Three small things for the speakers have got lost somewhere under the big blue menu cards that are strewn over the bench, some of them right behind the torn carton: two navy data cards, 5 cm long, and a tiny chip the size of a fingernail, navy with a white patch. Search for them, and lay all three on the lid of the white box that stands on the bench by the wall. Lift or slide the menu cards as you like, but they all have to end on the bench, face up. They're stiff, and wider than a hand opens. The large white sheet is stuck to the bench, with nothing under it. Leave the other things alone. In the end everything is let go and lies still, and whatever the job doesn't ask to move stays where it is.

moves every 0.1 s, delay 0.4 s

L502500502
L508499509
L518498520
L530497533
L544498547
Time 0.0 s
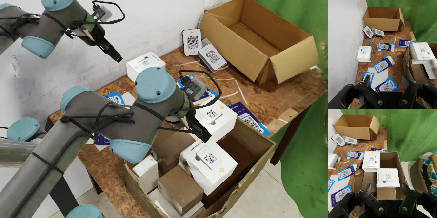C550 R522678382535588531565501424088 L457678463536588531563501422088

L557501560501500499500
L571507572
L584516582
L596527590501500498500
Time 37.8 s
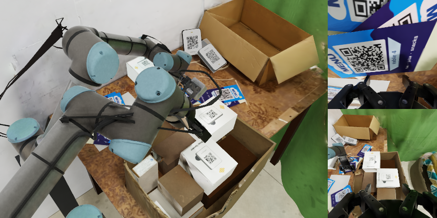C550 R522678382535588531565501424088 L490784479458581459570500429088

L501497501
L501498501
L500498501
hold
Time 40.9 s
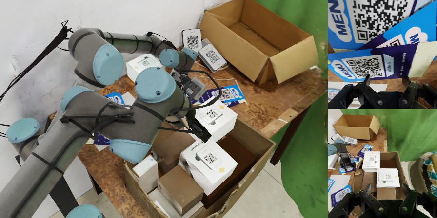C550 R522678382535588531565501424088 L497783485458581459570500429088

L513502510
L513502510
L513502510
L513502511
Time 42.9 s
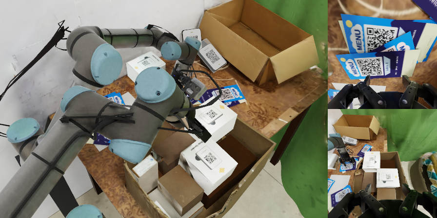C550 R522678382535588531565501424088 L504773491472592472570500429088

hold
hold
hold
hold
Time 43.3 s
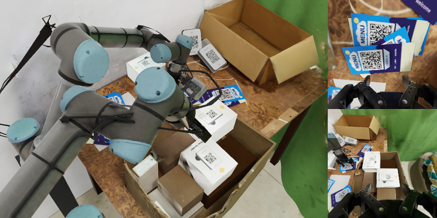C550 R522678382535588531565501424088 L502771490475594476570500429088

hold
hold
hold
hold
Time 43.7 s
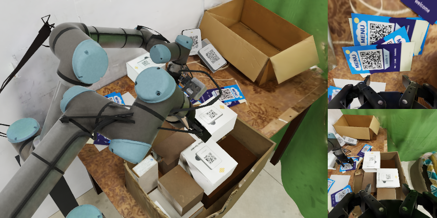C550 R522678382535588531565501424088 L503771489476594477570500429088

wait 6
L485514488494501506500
L457538466483503517500
L442548454478504523500
L449541460481504520500
L463528471486503514500
L478515483492502508500
L489507492496501504500
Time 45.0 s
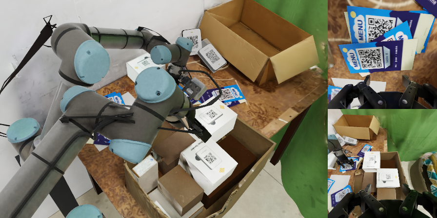C550 R522678382535588531565501424088 L497776485468590470569500428088

L494504496
L497502498
hold
hold
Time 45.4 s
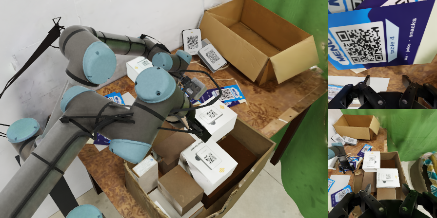C550 R522678382535588531565501424088 L489783478457582461567500426088

hold
hold
hold
L501501501
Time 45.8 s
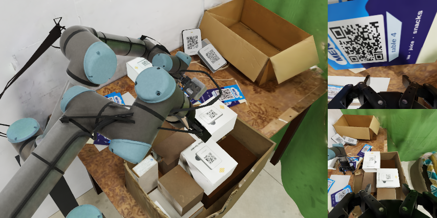C550 R522678382535588531565501424088 L488783478456581460567500426088

L501503501
L502504502
L503504502
L506504505
L509502507
L511501509
L512500510
L513500510
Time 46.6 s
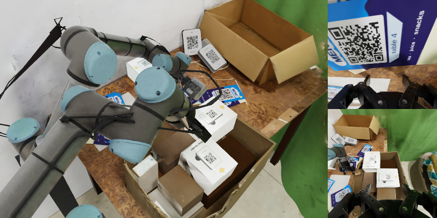C550 R522678382535588531565501424088 L488784478456581460567500426088

L514500510
L514500510
L514500510
L514500510
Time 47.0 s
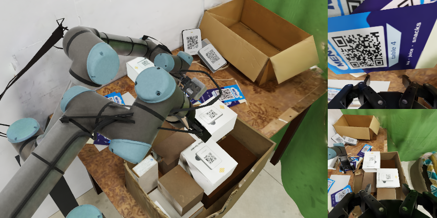C550 R522678382535588531565501424088 L491785480457581461567500426088

L514500510
L514500510
L514500511
L514500511
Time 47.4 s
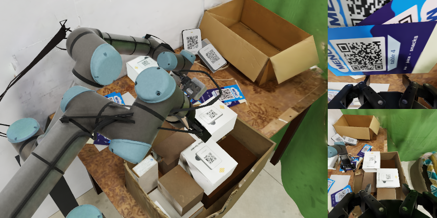C550 R522678382535588531565501424088 L494785483457581461567500426088

L514500511
L514500510
L514500510
L514500510
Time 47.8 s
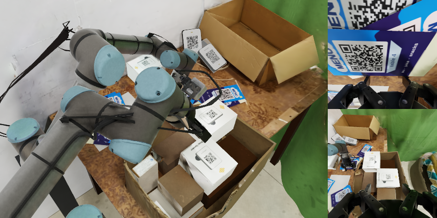C550 R522678382535588531565501424088 L497785485457581461567500426088

L514500510
L514500510
L514500510
L514500510
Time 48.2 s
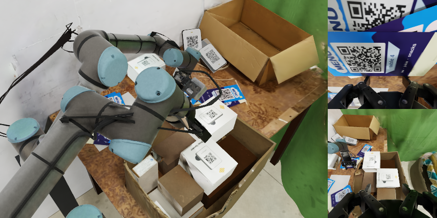C550 R522678382535588531565501424088 L500785488457581461567500426088

L514500510
L514500510
L514500510
L514500510
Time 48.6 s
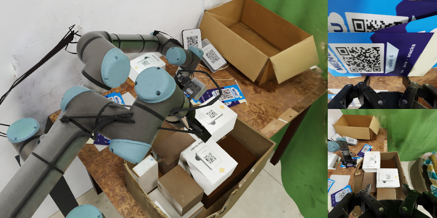C550 R522678382535588531565501424088 L503785491457581461567500426088

L514500510
L514500510
L514500510
L509494507
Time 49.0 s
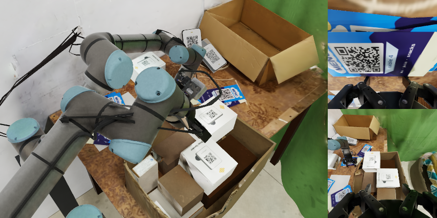C550 R522678382535588531565501424088 L506785493457581461567500426088

L505488503
L497479497505500494500
L491471492511500488500
L487464488516500482500
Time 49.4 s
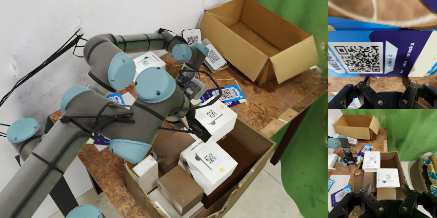C550 R522678382535588531565501424088 L510785496457581461567500426088

L484460486519500479500
L487469488516500483500
L490478492511500488500
L494487495507500493500
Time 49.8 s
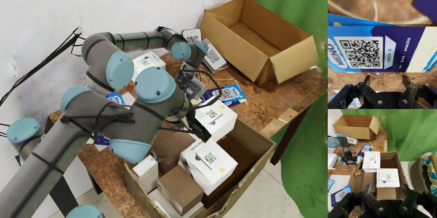C550 R522678382535588531565501424088 L509780495461585465567500426088

L497492498503500496500
L499495499
L500497500
L500498500
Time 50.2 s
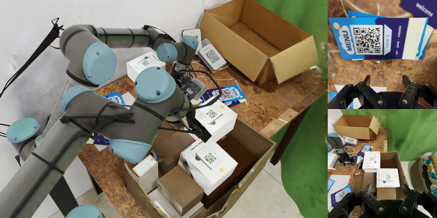C550 R522678382535588531565501424088 L506773492473593476567500426088

hold
hold
hold
hold
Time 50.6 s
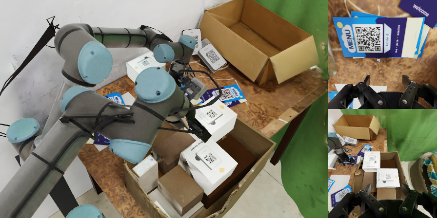C550 R522678382535588531565501424088 L505772492475594477567500426088

hold
L501504504503500498460
L501507507505499495460
L502510510508499493460
L501510510508499492490
L501509510509499491460
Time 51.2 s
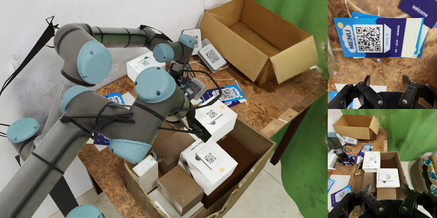C550 R522678382535588531565501424088 L505772492475594477567500426088

L501509510508499492472
L501508509508499492479
L501508509507499493479
L501507508506499493495
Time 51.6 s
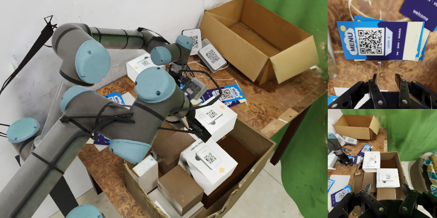C550 R522678382535588531565501424088 L506774495482597483568500426048

L501506507506499494500
L500505506505499495500
L500505505504499495500
L500504505504499496500
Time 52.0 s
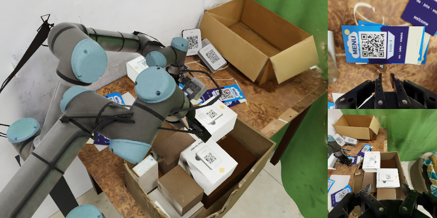C550 R522678382535588531565501424088 L506776497487598488568500427026

L500504505504499496500
L500504504503499496500
L500503504503499497500
L500503503503500497500
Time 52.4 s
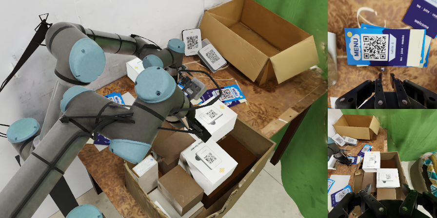C550 R522678382535588531565501424088 L506778498492599492569500427026

L501503503503500497500
L501503503503500497500
L500503503503500497500
L500503503503499497500
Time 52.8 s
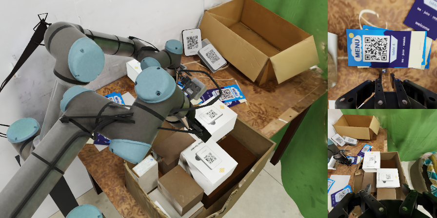C550 R522678382535588531565501424088 L506779499494600494569500428026

L500502503503499497500
L500502503502499498500
L500502503502499498500
L500503503502500498500
